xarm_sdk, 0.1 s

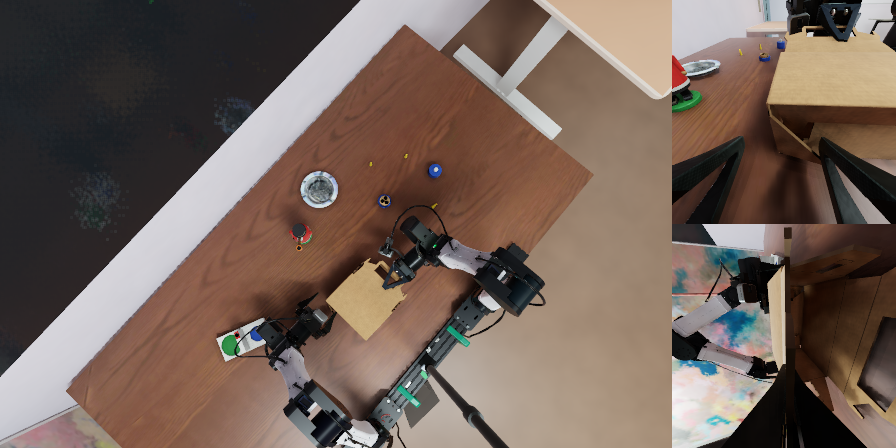R 250 -90 93, 11 96 -27, -2 -27 -96, 3. L 345 76 41, -2 -94 -35, -100 2 -1, 75. Camera 358 -5 1345, 10 -9 -99, -75 -66 -1
right.set_servo_cartesian([249.9, -90.2, 93.3, -105.8, -0.6, -6.1])
right.set_gripper_position(28)
left.set_servo_cartesian([344.6, 76.3, 40.7, -178.2, -69.6, -92.9])
left.set_gripper_position(669)

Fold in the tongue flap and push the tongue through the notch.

right.set_servo_cartesian([249.9, -90.2, 93.2, -105.8, -0.5, -6.2])
right.set_gripper_position(0)
left.set_servo_cartesian([359.3, 88.3, 32.0, -177.9, -69.1, -93.1])
